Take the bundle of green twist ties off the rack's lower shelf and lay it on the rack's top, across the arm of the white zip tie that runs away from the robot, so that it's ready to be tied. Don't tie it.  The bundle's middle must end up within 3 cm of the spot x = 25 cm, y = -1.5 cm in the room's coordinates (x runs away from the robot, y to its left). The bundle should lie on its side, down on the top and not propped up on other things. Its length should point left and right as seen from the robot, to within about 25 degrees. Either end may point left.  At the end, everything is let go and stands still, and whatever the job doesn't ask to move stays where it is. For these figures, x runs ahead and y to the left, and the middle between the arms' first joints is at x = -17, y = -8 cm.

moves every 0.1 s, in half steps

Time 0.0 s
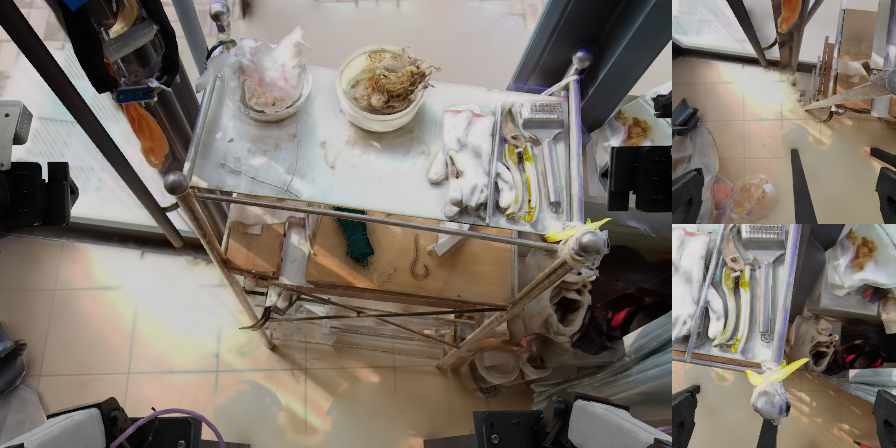C568 R588647327502587549600498500090 L408652323499590543600501500090

R479508490
R459516481502498500500
R438526471504496501500
R429522467508498500500
R434520470510500500500
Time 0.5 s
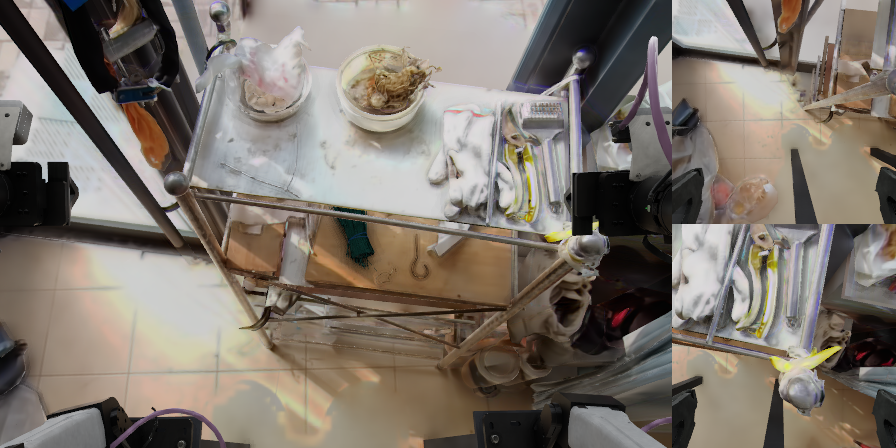C568 R579652323499588548600498505090 L408652323499590543600501500090

R435524478511504502500
R438530481511506502500
R437534484511506502500
R461518492511508502500
R464518496511510502500
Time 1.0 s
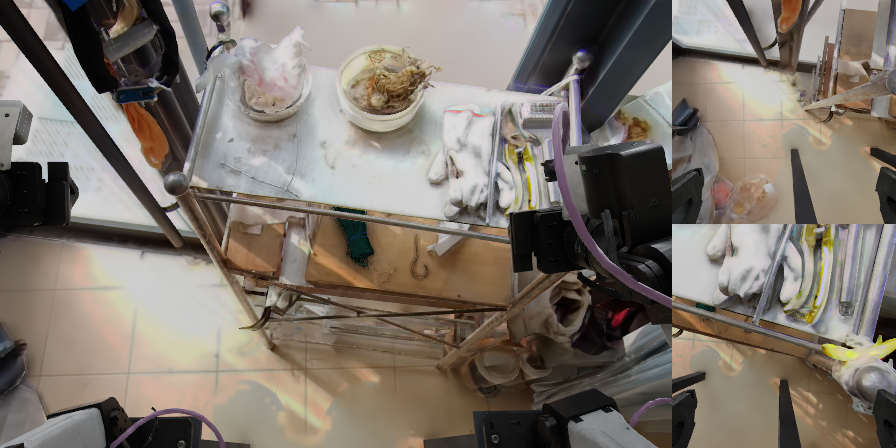C568 R563660316497587550599498511090 L408652323499590543600501500090

R458524497513510503500
R442540489513504501500
R460526495511506504500
R466524502513510503495
R460528505515510505495
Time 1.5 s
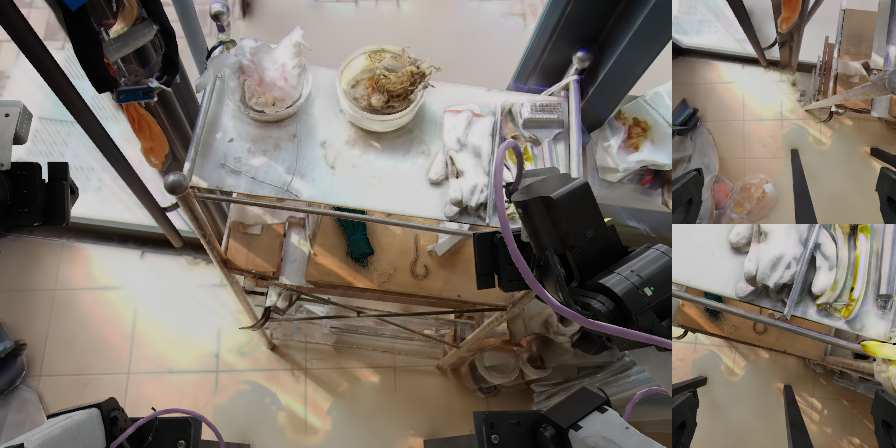C568 R553668314496585552599497512087 L408652323499590543600501500090

R447544500515504503500
R462528503513506505500
R465528510516508507500
R460536513516506507500
R448554506515502505500
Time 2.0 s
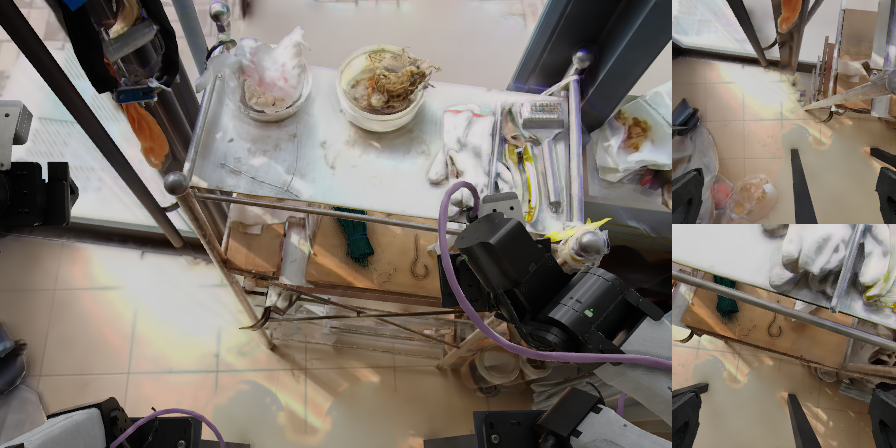C568 R544679311495583555599496515086 L408652323499590543600501500090

R463536509511504504500
R464536512513504505500
R461540517516504507500
R453560511515502505500
R465542510513502505500
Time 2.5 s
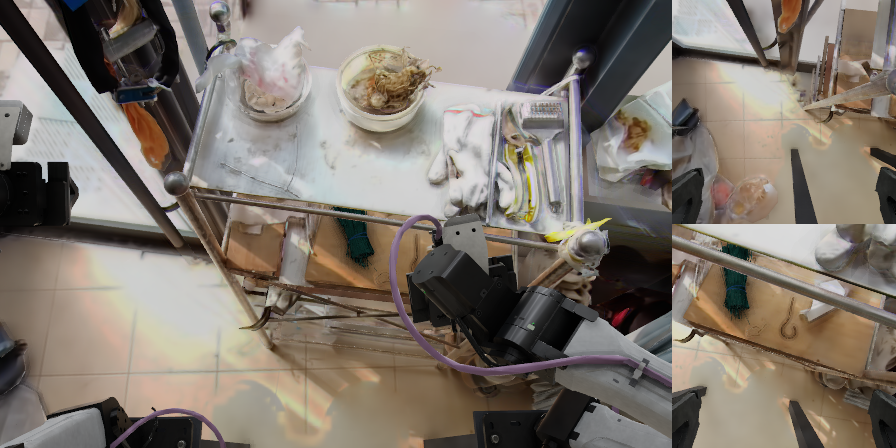C568 R537691310494582557598495518086 L408652323499590543600501500090

R464538514516504509500
R461540519519504510500
R455562517518502506500
R466544514513502505500
R465538518516502509495
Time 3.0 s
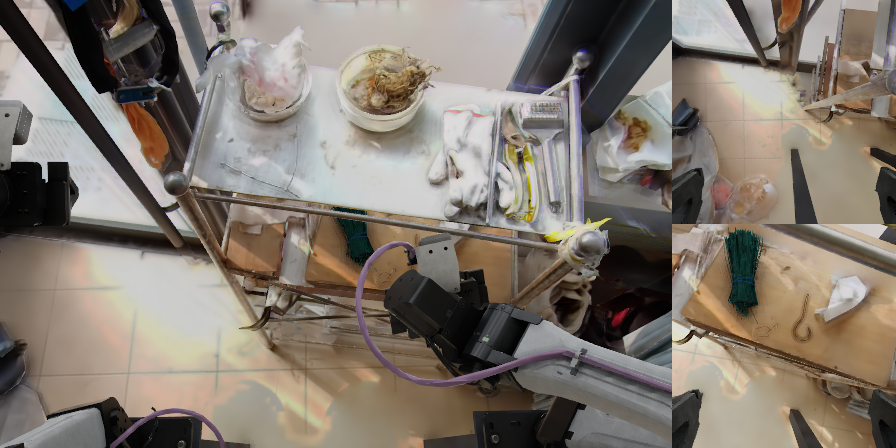C568 R531703311492579561598494519084 L408652323499590543600501500090

R462538523519502512495
R460562522519500510500
R471544517516502509500
R468536524519502512500
R462536531522500514500
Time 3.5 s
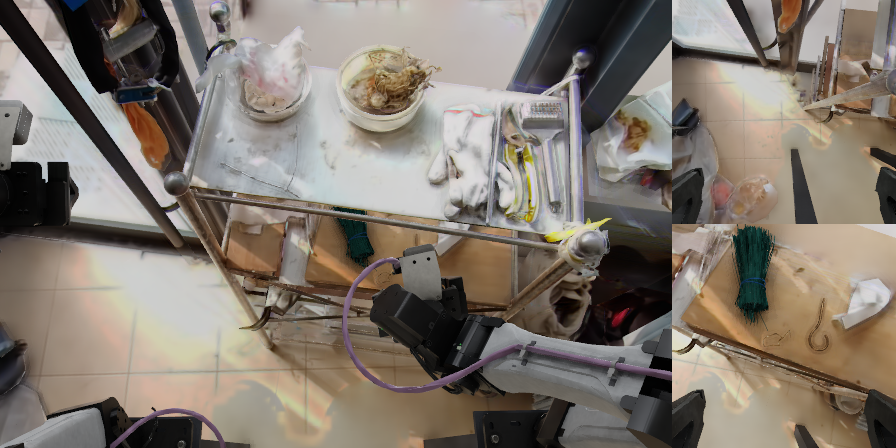C568 R526716313490575565598495520081 L408652323499590543600501500090

R462558531519500512500
R472540523516500509500
R468532530519498512500
R464532539522498514500
R469554542521498510500
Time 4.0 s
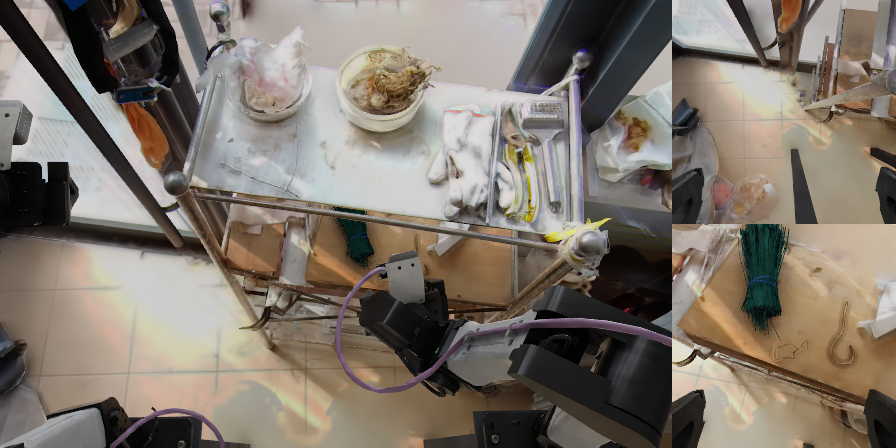C568 R522729316487572568598496522081 L408652323499590543600501500090

R480536531516500507500
R480520537519500510500
R480510546519502512500
R486522544516502509500
R489522540513502505500
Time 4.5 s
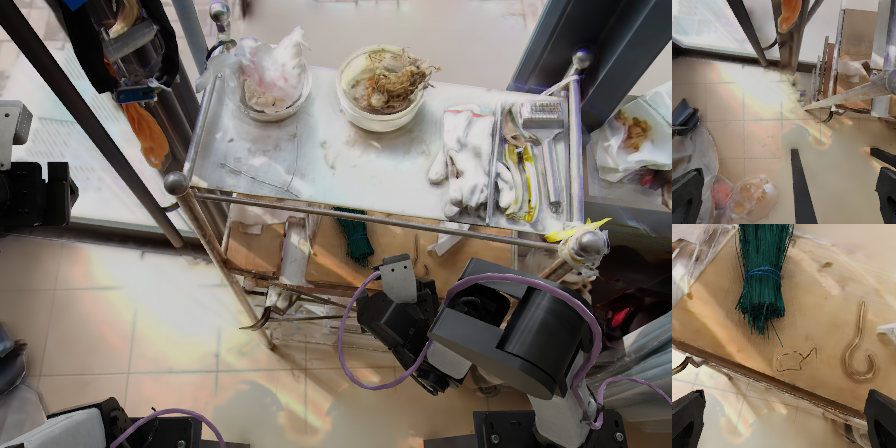C568 R521739320486569571597497522081 L408652323499590543600501500090

R483504533514500507500
R484500528512500508495
R489502525512500506495
R495508524509500502500
R497510521506500501500
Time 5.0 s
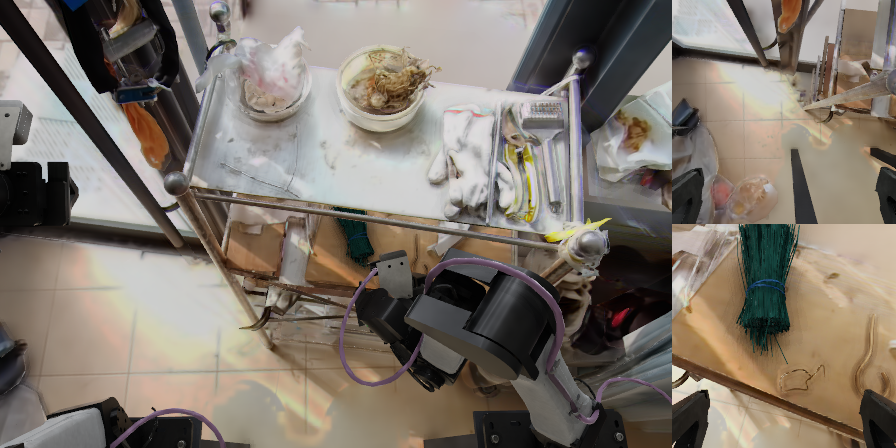C568 R519742323484566574597498523077 L408652323499590543600501500090

R495508522507500503500
R494508520507500503500
R496510517
R497506513
R496502509
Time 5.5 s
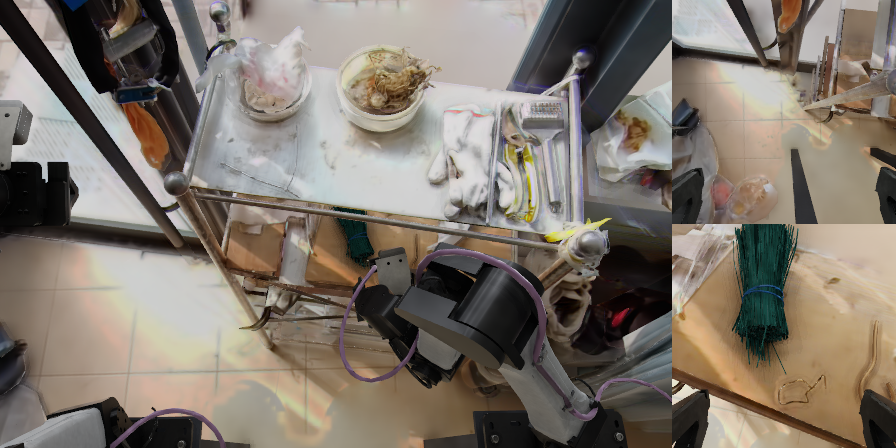C568 R519743326484564575597498522077 L408652323499590543600501500090

R497500507
R497500505
R499502504
R499502504
R499502504
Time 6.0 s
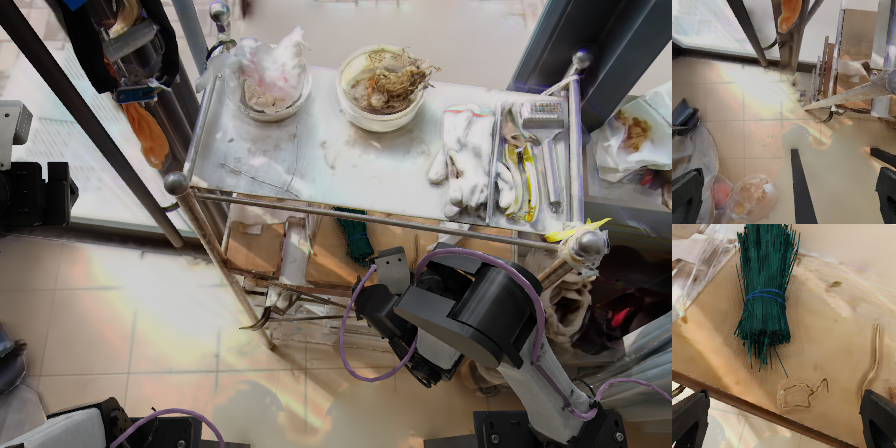C568 R518743326484563576597498523077 L408652323499590543600501500090

hold
hold
hold
hold
hold
R489506515
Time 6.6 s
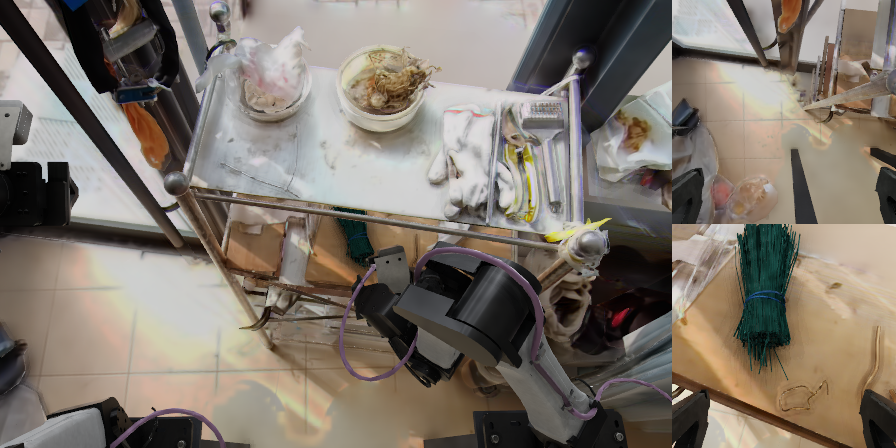C568 R518743327483563576597498523077 L408652323499590543600501500090

R477510532
R465518553498498500500
R463528562
R473532551494496493500
R482540545494496491500
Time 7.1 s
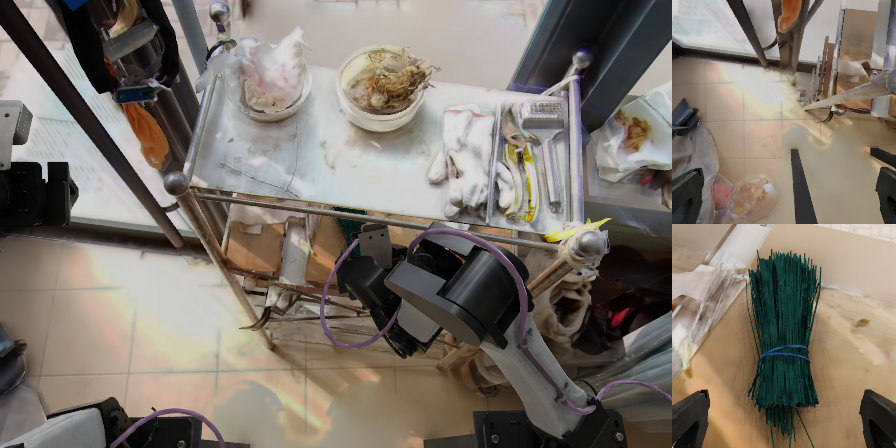C568 R510746339482561577598501522077 L408652323499590543600501500090

R489544540494494491500
R492544539494496493500
R495542532494496493500
R495534522495496495500
R493530514495496495500
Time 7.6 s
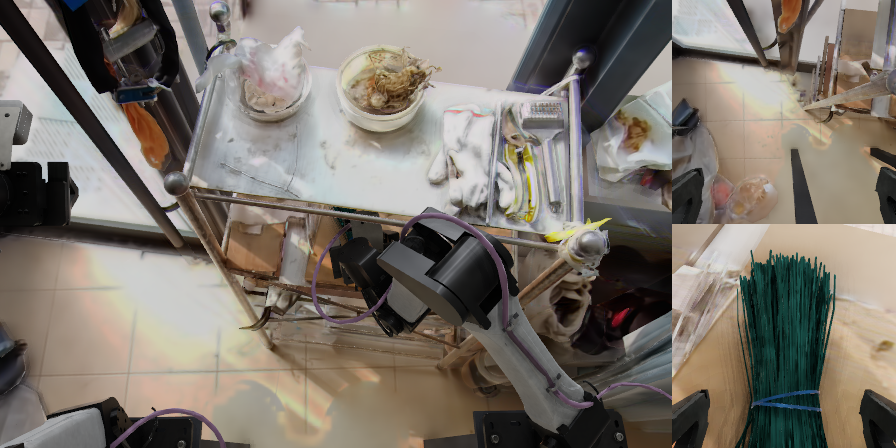C568 R508753348482562576597500523077 L408652323499590543600501500090

R496526509495498497500
R499522506
R501522504
R501522504
R499522504
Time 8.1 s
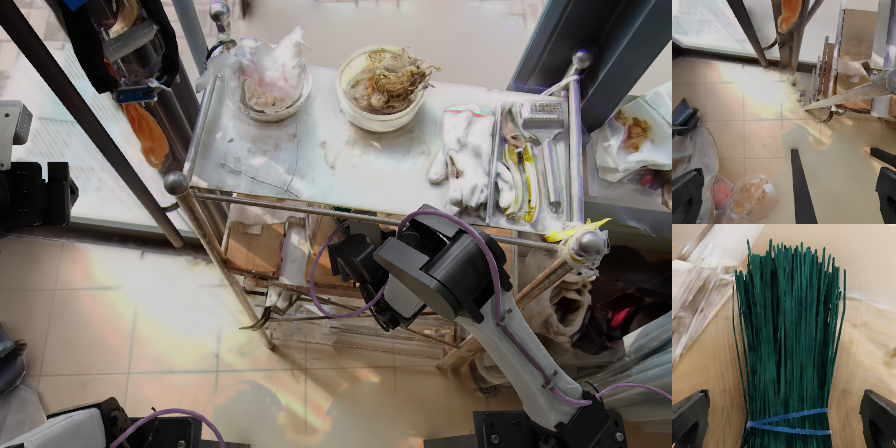C568 R508756350482563576597500523077 L408652323499590543600501500090

R499522506
R501516504
R502510500
R502506498
R501504496
R501504496
R501504496
R501504496
R501504496
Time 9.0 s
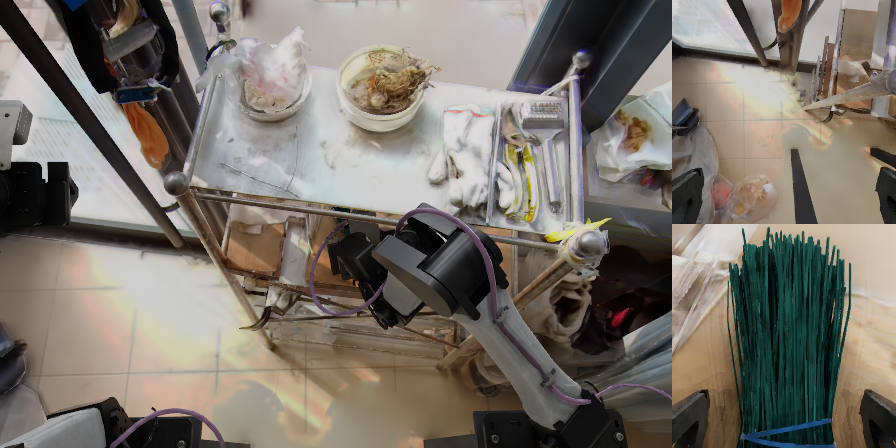C568 R508758351482563575597499523077 L408652323499590543600501500090

R500504498
hold
hold
hold
hold
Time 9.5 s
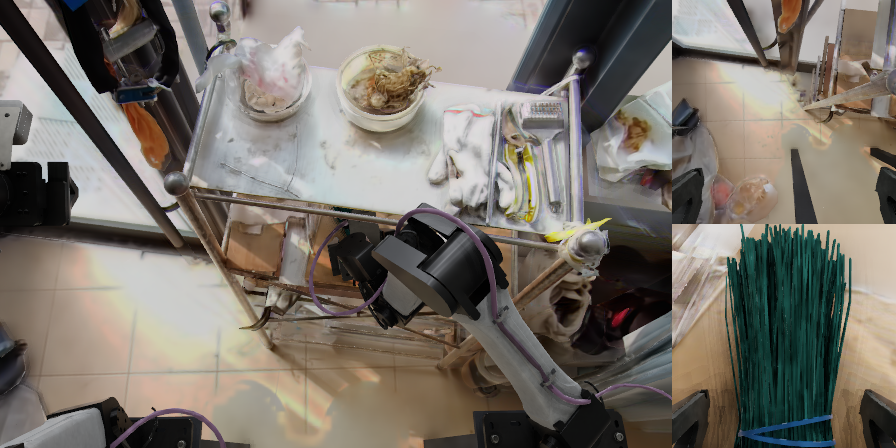C568 R508758351483564575597499523077 L408652323499590543600501500090

R498500500500500500460
R500500498500500500460
R500500498500500500460
R500500500500500500460
R502500500500500500463
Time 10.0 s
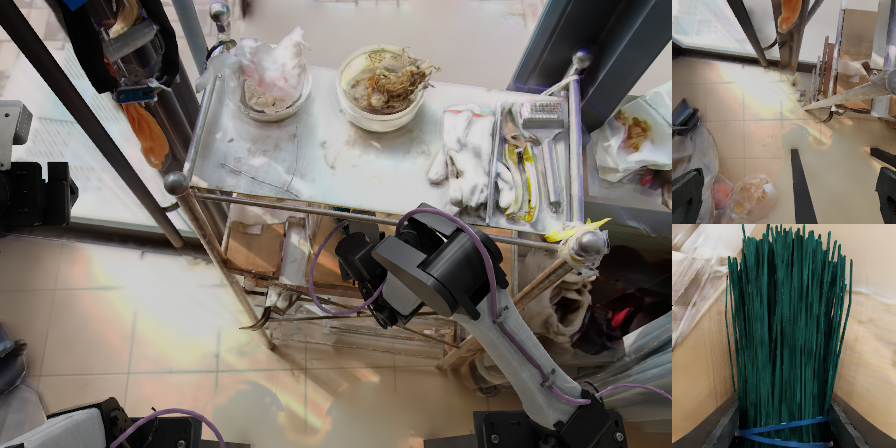C568 R508759351483564575597499524038 L408652323499590543600501500090

R502500500500500500463
R500500500500500500463
R498482482500496500490
R496464466500492500490
R494456440500488500490
R483448424502484500490
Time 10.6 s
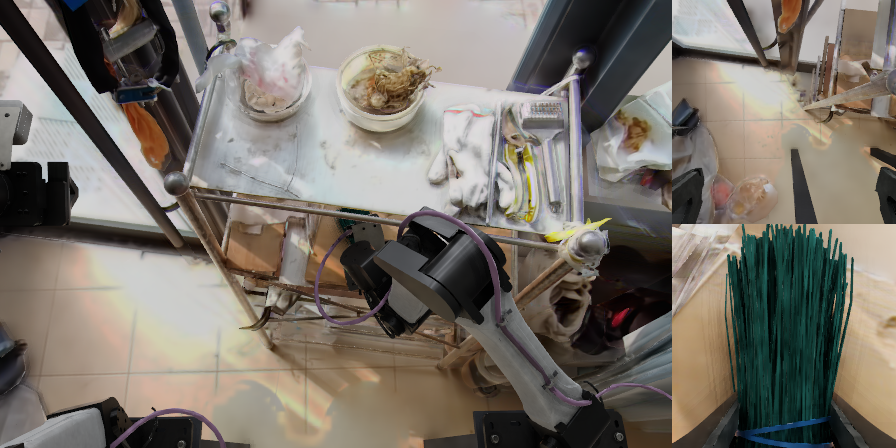C568 R510758343482567572596497527038 L408652323499590543600501500090

R468442423505482505490
R465444455508488508490
R464438461511490514490
R462430459514490515490
R458424444514486517490
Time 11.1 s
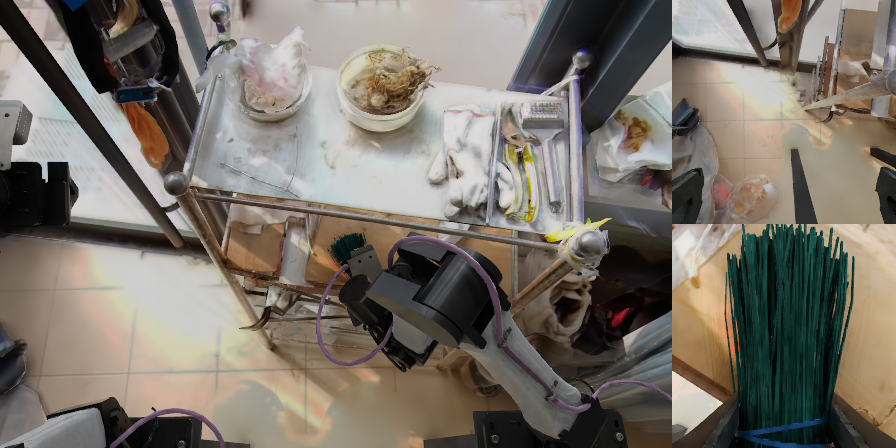C568 R510757327477571566592493539037 L408652323499590543600501500090

R455426465515490519490
R450404460516488523490
R447386447516482523490
R445354441514474524490
R436338445513468522490
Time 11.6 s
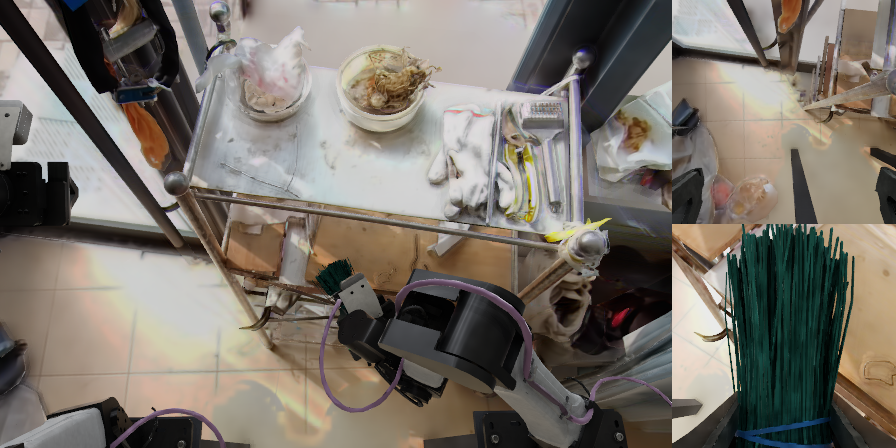C568 R504744312464569562584495554037 L408652323499590543600501500090

R442328472511468520490
R451330485507464513490
R466340495505462505490
R473350498502460500490
R475352508502458498490
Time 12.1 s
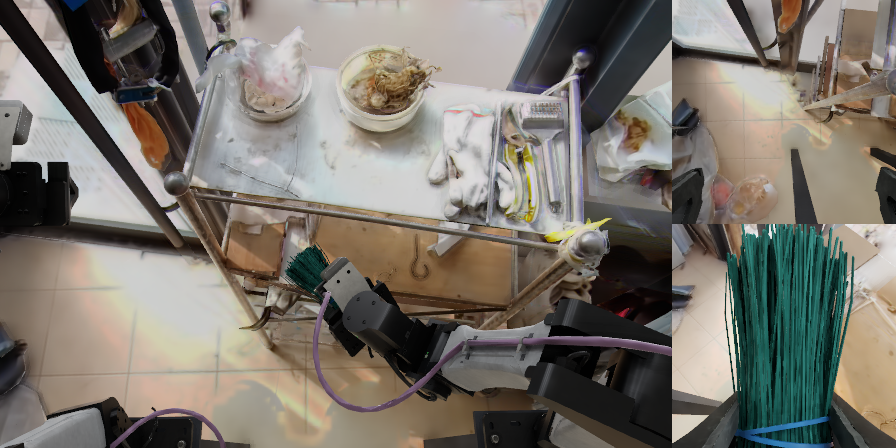C568 R496713310446565554571499571037 L408652323499590543600501500090

R470348511502454500490
R468344520502450502490
R467342526502446502490
R468354546503442503490
R469364561503440505490
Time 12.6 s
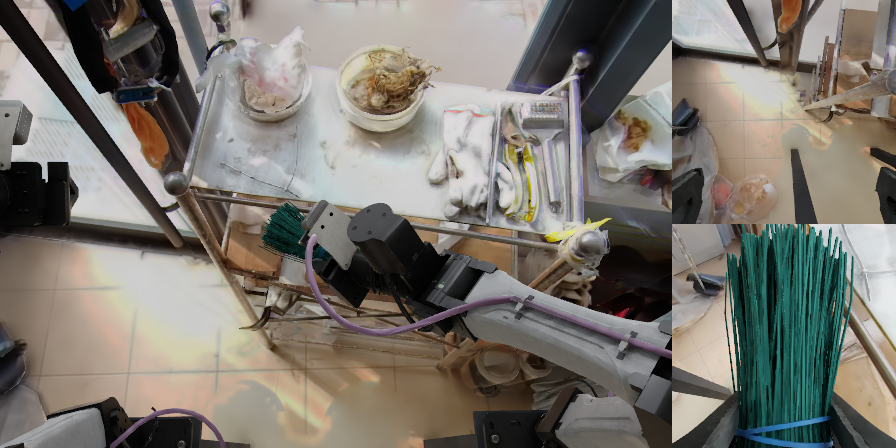C568 R491687320436566539551499586037 L408652323499590543600501500090

R470398566503446505490
R471438562501450504490
R475462553499454504490
R480466529500464508490
R478460538505470511490
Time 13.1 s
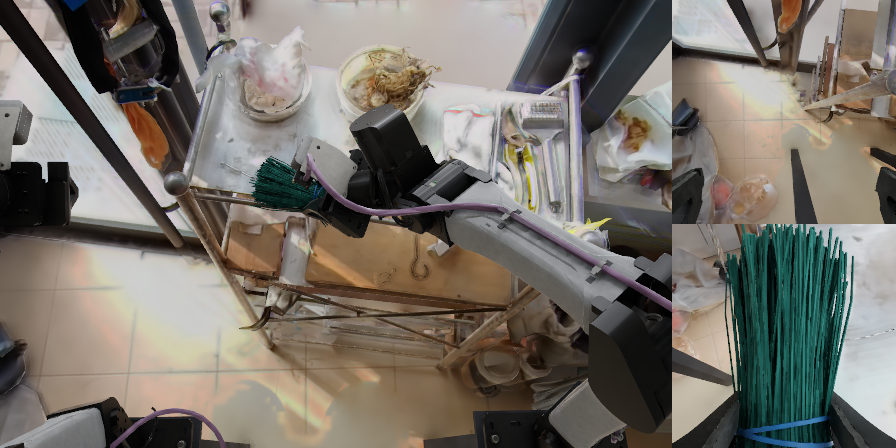C568 R489683336432570522533502594037 L408652323499590543600501500090

R476458549507472515490
R471458570508472517490
R479460558507478515490
R483474553507480515490
R482482545507478515490
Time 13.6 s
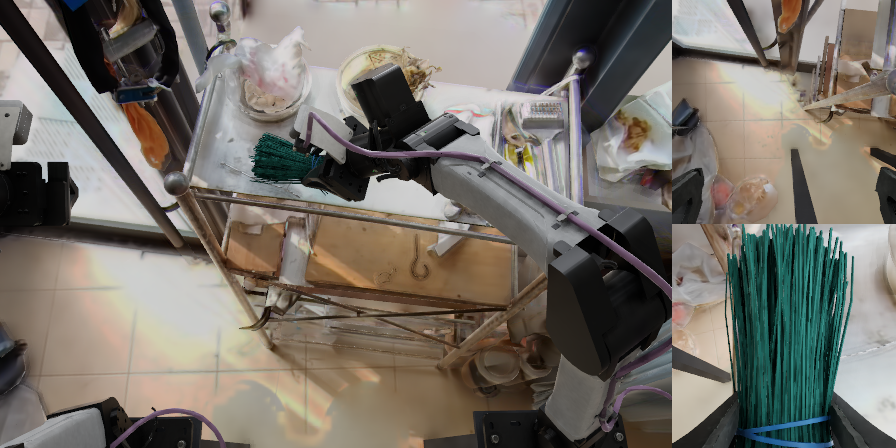C568 R487685349429569515524503597037 L408652323499590543600501500090

R479488552507478515490
R482480539507482515490
R487482525507486515490
R485478514507488515490
R480478513508488517490
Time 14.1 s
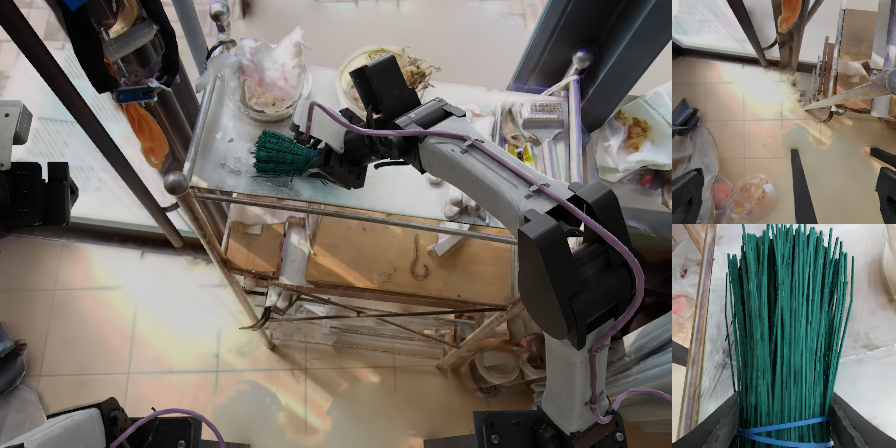C568 R487692355429570511519504598037 L408652323499590543600501500090

R481480517508490517490
R484480518508492517490
R487484515507494513490
R488488511507494511490
R492492508504496509490
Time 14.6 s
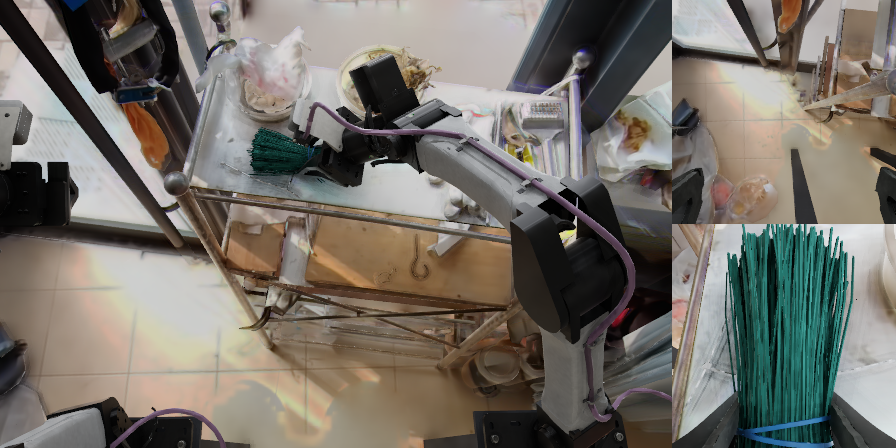C568 R486693356426567510516502599037 L408652323499590543600501500090

R494498508504496507490
R495502505502496508490
R497500503501498506490
R498500502501498506490
hold
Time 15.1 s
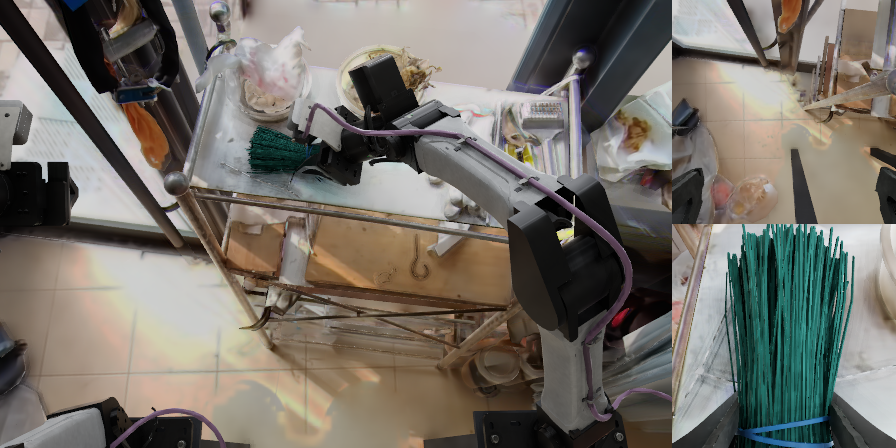C568 R485694357425565511515501599037 L408652323499590543600501500090

hold
hold
hold
hold
hold
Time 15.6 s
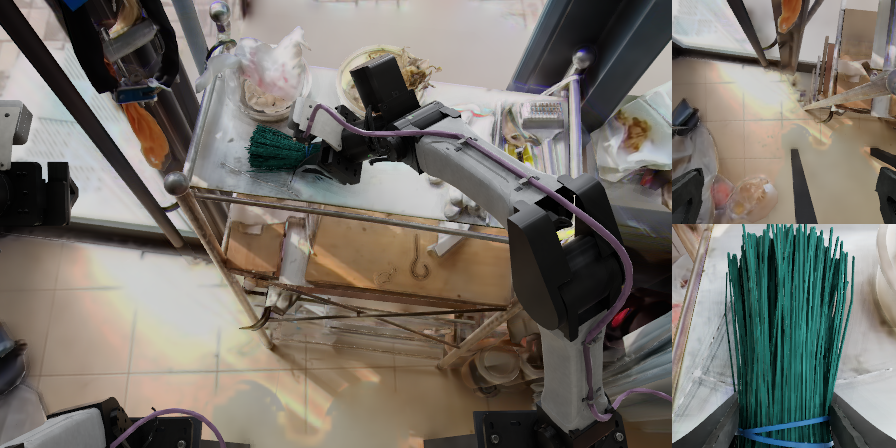C568 R485693358424564511515500599037 L408652323499590543600501500090

hold
hold
hold
hold
R500502498498500498522
R502502498498500498522
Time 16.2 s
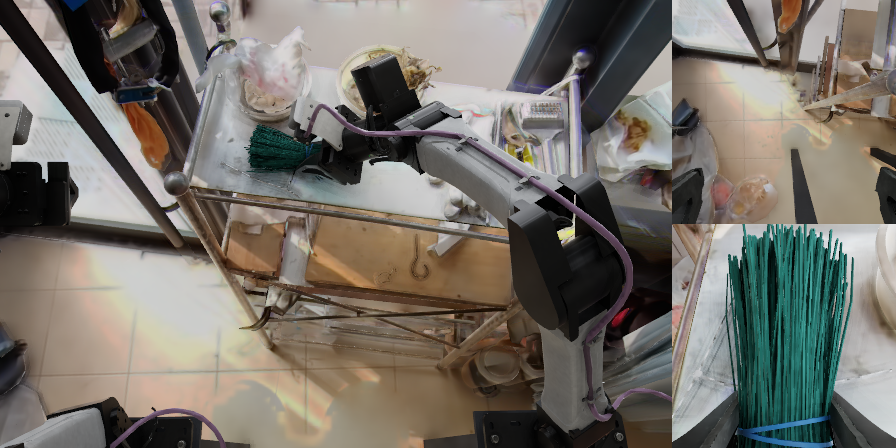C568 R485693358423563511515501599048 L408652323499590543600501500090

R502502498498500498519
hold
hold
hold
R503476497
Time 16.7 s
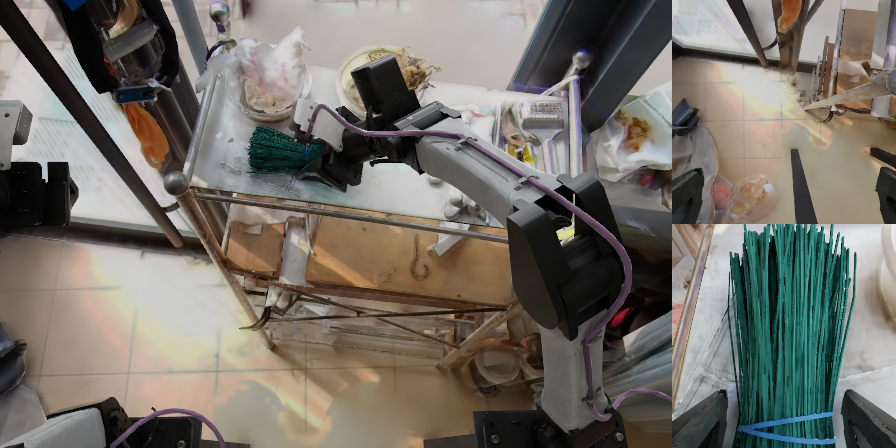C568 R485694357424564510515502599058 L408652323499590543600501500090

R506454499
R517416492502500502511
R526378490505500503511
R540356477507498505516
R548342466510498506511
